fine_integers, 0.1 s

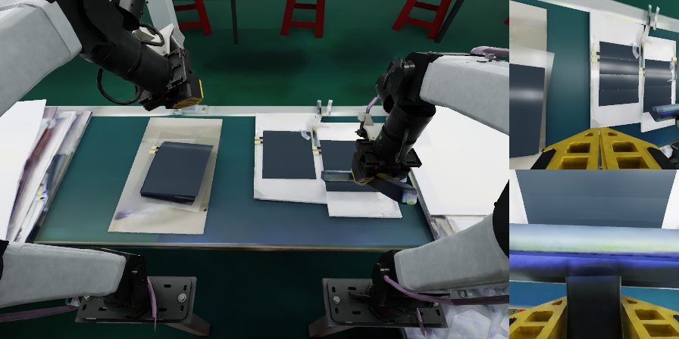R 217 -231 90, -7 4 -100, 4 -100 -5, 29. L 297 118 239, 40 -43 -81, 1 -88 47, 0. Camera -84 -1 553, 58 2 -82, 2 -100 -1
21702,-23061,9028,-30941,-573,1038,2937,29686,11831,23851,26065,1503,5341,0

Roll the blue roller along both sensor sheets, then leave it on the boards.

21519,-23467,7398,-30960,-377,1183,0,29694,11834,23863,26059,1519,5344,0
